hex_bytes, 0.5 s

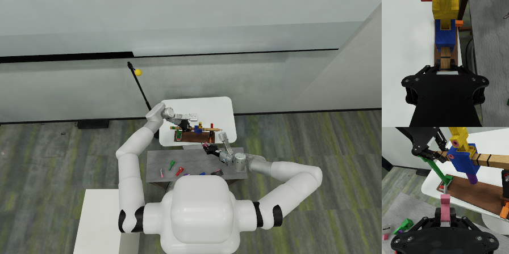R 75 1173 342, -66 55 51, 75 45 49, 12. L -31 1193 477, 50 87 -1, -5 1 -100, 16. Camera 1368, -2 93 38, 100 2 0

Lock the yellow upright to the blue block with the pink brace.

97A72E9DB6339B3B95FFF800800800800800800FFF
